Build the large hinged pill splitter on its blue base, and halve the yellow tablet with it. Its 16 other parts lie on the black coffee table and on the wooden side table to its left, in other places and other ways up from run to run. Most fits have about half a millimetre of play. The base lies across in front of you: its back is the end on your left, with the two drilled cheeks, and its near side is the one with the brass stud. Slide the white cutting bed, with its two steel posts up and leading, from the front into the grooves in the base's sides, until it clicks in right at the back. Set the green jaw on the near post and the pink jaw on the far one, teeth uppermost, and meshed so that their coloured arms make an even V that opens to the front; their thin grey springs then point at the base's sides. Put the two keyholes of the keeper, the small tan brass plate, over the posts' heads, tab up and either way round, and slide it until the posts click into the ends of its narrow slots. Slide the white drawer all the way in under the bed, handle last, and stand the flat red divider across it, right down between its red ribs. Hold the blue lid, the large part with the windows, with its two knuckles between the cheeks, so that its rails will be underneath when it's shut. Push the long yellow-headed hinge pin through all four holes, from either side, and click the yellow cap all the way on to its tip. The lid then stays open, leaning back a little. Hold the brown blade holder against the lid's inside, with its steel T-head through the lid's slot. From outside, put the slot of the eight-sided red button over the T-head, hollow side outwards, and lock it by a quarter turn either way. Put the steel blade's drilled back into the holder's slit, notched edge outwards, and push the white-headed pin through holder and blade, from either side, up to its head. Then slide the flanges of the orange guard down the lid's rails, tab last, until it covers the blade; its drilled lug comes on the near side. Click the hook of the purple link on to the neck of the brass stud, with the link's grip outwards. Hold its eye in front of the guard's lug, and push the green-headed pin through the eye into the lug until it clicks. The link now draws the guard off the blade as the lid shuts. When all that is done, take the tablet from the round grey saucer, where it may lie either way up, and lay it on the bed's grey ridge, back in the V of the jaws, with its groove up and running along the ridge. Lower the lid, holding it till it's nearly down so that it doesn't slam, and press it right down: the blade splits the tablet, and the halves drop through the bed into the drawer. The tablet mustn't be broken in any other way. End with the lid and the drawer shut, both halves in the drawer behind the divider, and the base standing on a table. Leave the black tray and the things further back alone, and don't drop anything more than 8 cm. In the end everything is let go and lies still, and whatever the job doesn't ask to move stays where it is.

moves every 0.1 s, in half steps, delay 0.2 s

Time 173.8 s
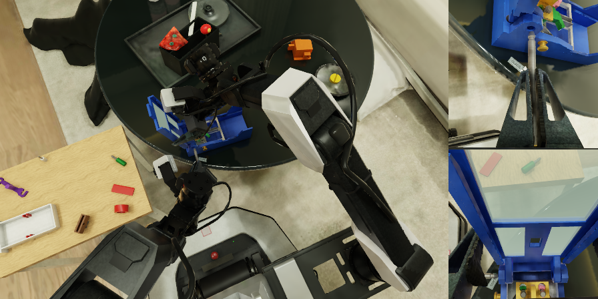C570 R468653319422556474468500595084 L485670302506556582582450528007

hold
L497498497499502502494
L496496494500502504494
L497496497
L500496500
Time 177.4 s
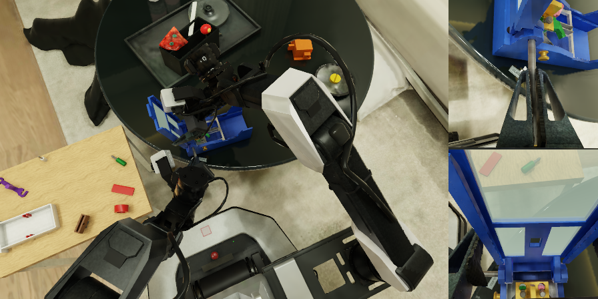C570 R468653319422556474468499595084 L484670305507557582582450527007

L491498520
R501496498 L494500513
R501496498 L496500505
R499496497 L497498503
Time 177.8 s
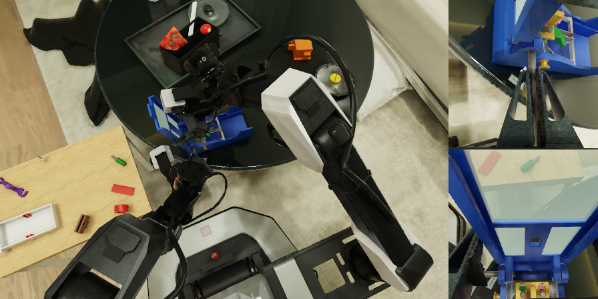C570 R468653320422557474468499595084 L483670308507556582582450527007

hold
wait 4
L503502499500500500526
L506502496499502502526
L514504478507502494518
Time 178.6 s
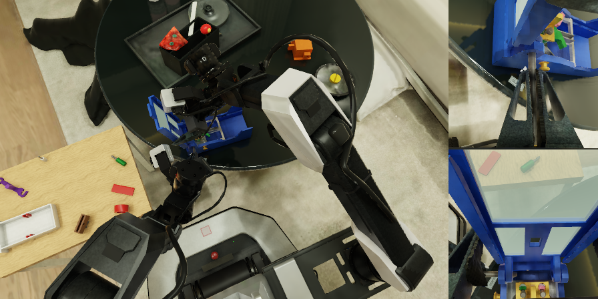C570 R468653320422557474468499595084 L483670308507556582582450527010

L525508459513500486500
L530518443511500485500
L532522442512502488500
L524518460505504493500
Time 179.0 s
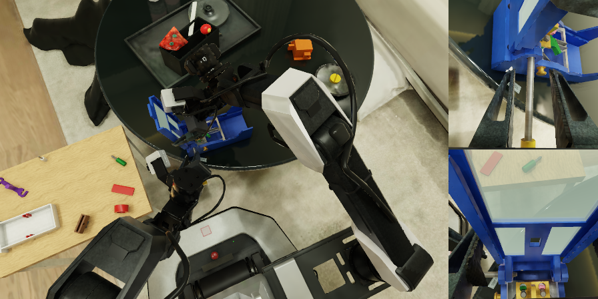C570 R468653319422557474468500595084 L482668306507548587578443526031

L521518463502504495500
L522510466508504492500
L523512464508504492500
L520520470
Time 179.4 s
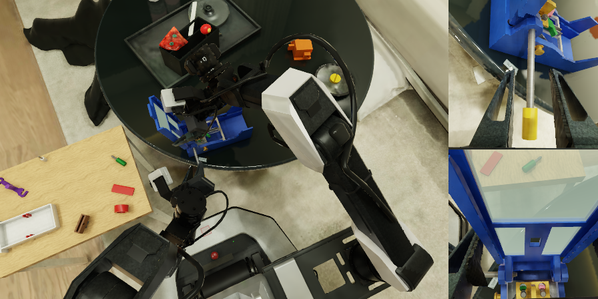C570 R468653319422557474468500595084 L485669300508541591574436522031

L518514475502504496500
L517508477502502495500
L518512475502504496500
L518512475502504496500
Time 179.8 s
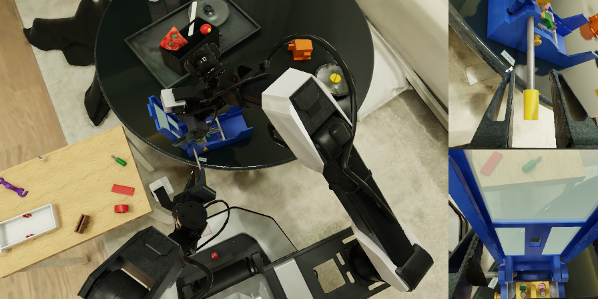C570 R468653319422557474468500595084 L486670296509536593571432519031

L518512475502504496500
L519512476502504496500
L517510481
L515508487
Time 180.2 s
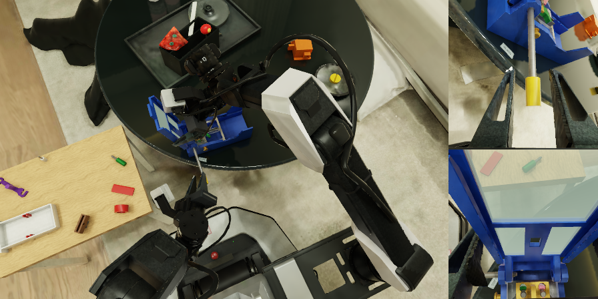C570 R468653319422557474468500595084 L487671293510532594568429517031

L511506490
L511506490
L513506490
L513506490
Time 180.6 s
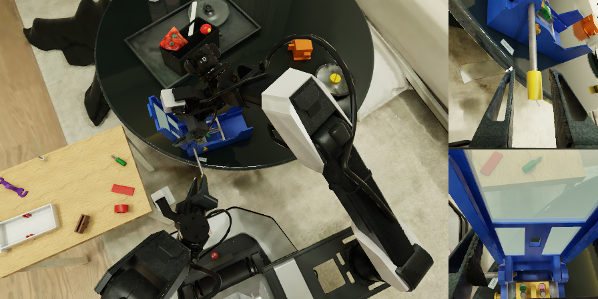C570 R468653319422557474468500595084 L487671293510532594568429517031

L510506493
L504504495
L502502496
hold
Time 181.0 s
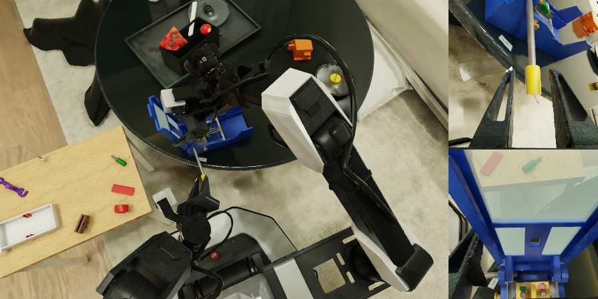C570 R468653319422557474468500595084 L488672292511533594569429517031

hold
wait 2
L505502502502496501500
L509506504504494502500
L514508504504494502500
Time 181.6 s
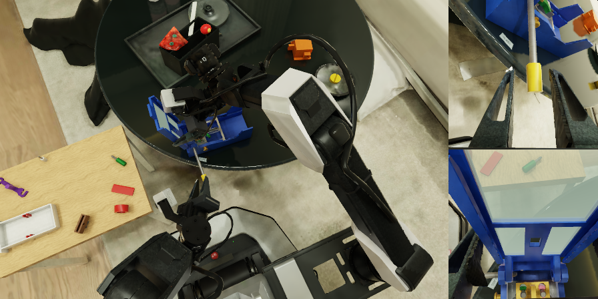C570 R468653319422557474468500595084 L489672292511533594569429517031

L507506503
hold
hold
hold
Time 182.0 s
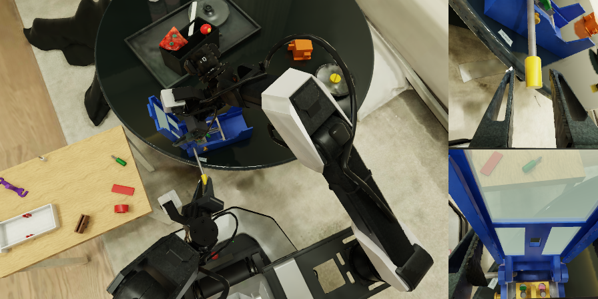C570 R468653319422557474468500595084 L490673292508532594569430518031

L499498502500498500469
L499500502500500500469
L500498500500500500483
L498498499500500500487
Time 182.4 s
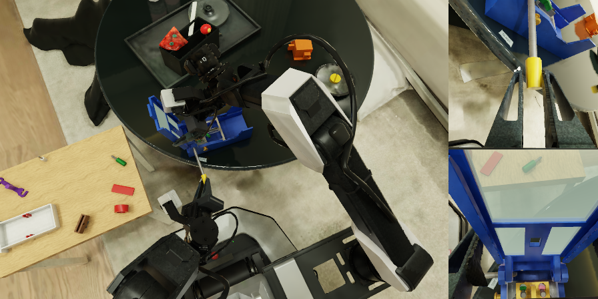C570 R468653319422557474468500595084 L490673292508532594569430518016

L500498500500500500487
L500498500500500500487
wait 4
L497498503498500499490
L493494506495500498490
L493492506493502497490
L493490506493502497490
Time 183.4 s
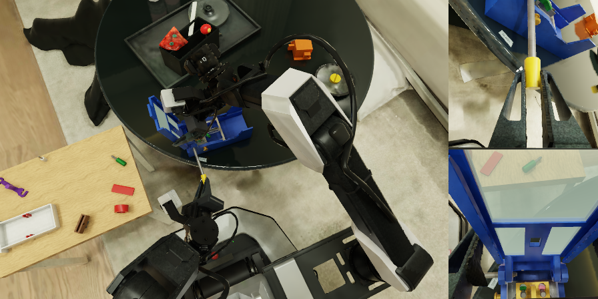C570 R468653319422557474468500595084 L490673292508533594569430519014

L495490507495500498490
L496490505494500499490
L494492508495500498490
L492492512495500498490
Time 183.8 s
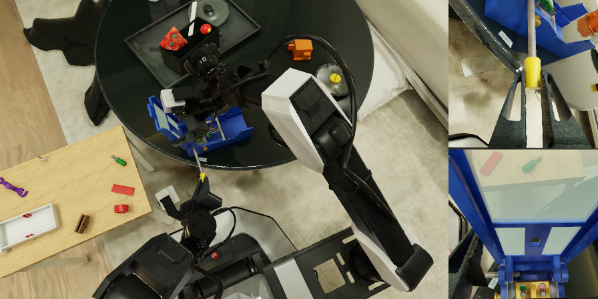C570 R468653319422557474468500595084 L490672292510537592568430521014

L491494516
L490498517
L490500517
L490502517
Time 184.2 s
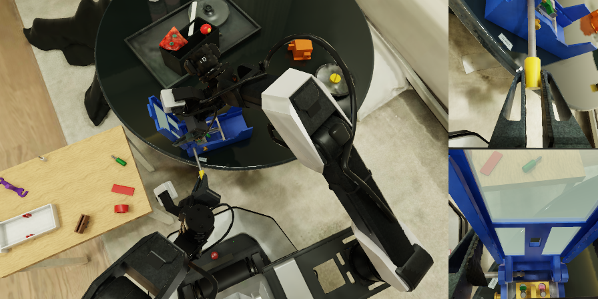C570 R468653319422557474468500595084 L489671294511540591567430523014

L491500516
L491498516
L492498518
L491498520
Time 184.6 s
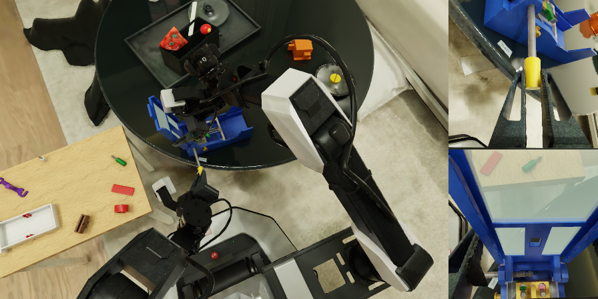C570 R468653319422557474468500595084 L488671297511540591567429523014

L489498519
L491498516
L493500516
L492498518
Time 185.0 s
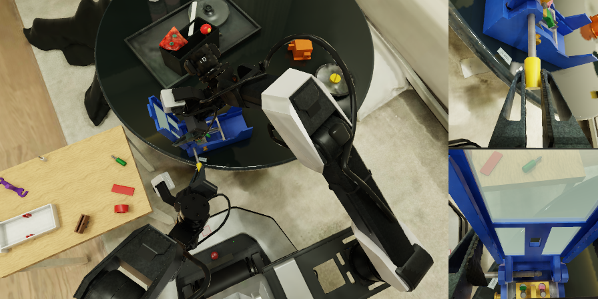C570 R468653319422557474468500595084 L487671299511540591567429523014

L492498514
L492498512
L492498514
L489494515
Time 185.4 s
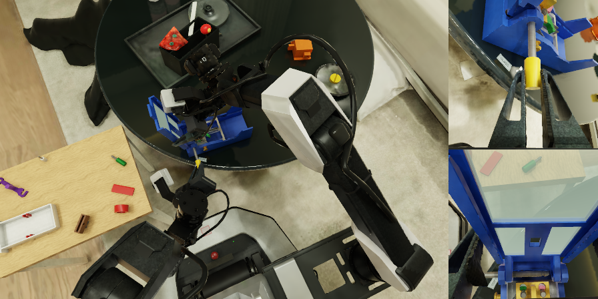C570 R468653319422557474468500595084 L487671301511540591567429523014

L487490514
L491492511
L488498512
L487500514
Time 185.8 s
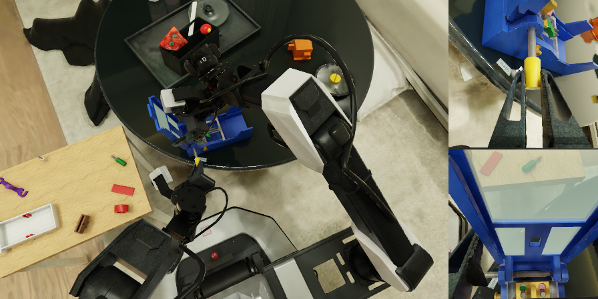C570 R468653319422557474468500595084 L486671303512541591567429523014

L488500512
L489496510
L490496509
L490496507
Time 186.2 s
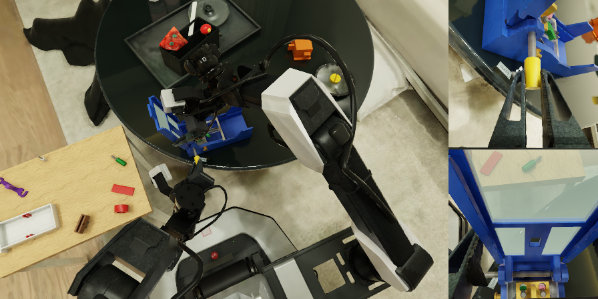C570 R468653319422557474468500595084 L486671304512541591567430523014

L490496507
L490496507
L490496507
L491498505
L492500503
L495498502
L495500502
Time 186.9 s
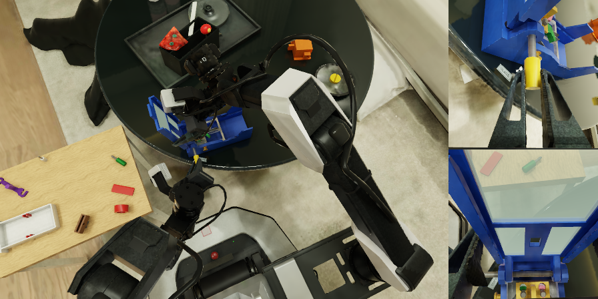C570 R468653319422557474468500595084 L485671304512540591567430522014

L495500502
L496500500
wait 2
L495496502
L492492503502498501490
L491488505
L491490509
L492492514
L490494517
L494494515
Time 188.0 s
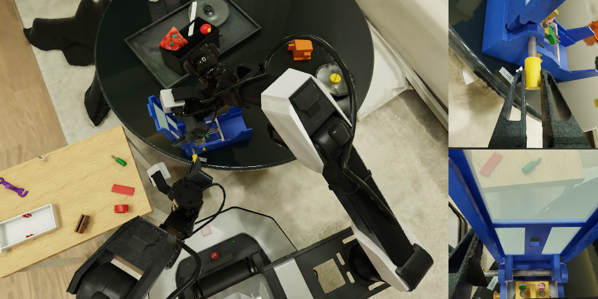C570 R467653319422556474468499595084 L484671305511541591568430523014

L494494515
L493494516
L495494517
L495494517
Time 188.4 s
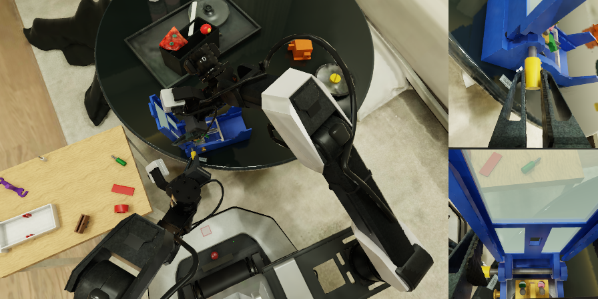C570 R468653319422556474468499595084 L483671307510540591568430523014

L495494517
L497494512
L499494506
L499494506
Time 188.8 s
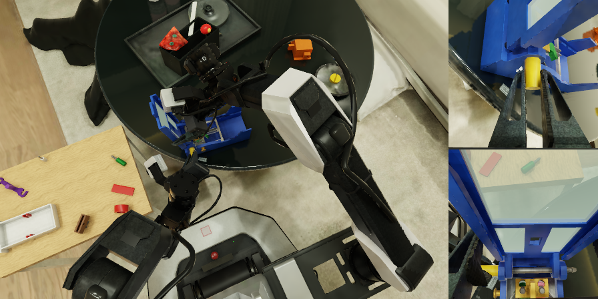C570 R468653319422556474468499595084 L482671310510540591568430523014

L498494505
L498494505
L499494506
L499494506
L498494505
L498494505
L499494506
R493504495504500491490 L505500498501500498514
R486508492507498484490 L513506490500500500512
R484510491506498481490 L513498482500502500509
R486508496506500485490 L525490469499508497500
R488508497505500489490 L524488467498510499500
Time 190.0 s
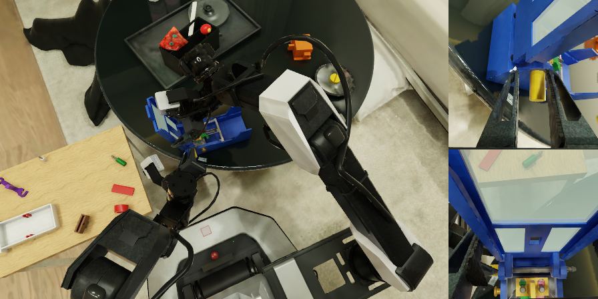C570 R467653318426563475468499595084 L479671310506539592567430526024

R492506499502500495490 L527490475498510499500
R494504499 L527492479501510498500
R496502500 L528494477500510500500
R496502500 L527494475498510499500
